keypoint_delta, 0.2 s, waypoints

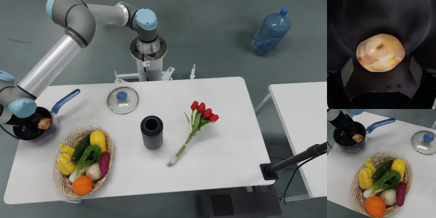R -579 914 408, 35 92 18, -44 0 90, 88. Camera 960, 1 88 48, 100 -1 0

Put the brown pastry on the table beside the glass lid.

R504521501500500500500500500
